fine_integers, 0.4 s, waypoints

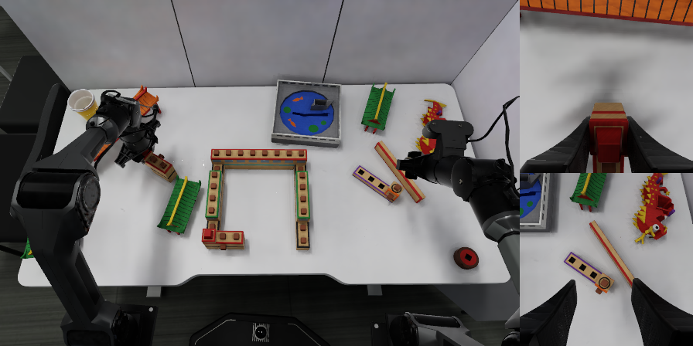R 328 -334 203, 53 -4 -85, -9 -100 0, 51. L 421 320 69, 7 11 -99, 86 -52 0, 31. Camera 2 -5 852, 42 2 -91, 1 -100 -2
32772,-33408,20343,29951,-1316,8639,5142,42097,31978,6925,-26779,-15103,-1756,3102

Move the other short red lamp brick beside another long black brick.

32775,-33405,20325,29951,-1316,8639,5164,42990,25835,16923,-29622,-10536,-3933,0
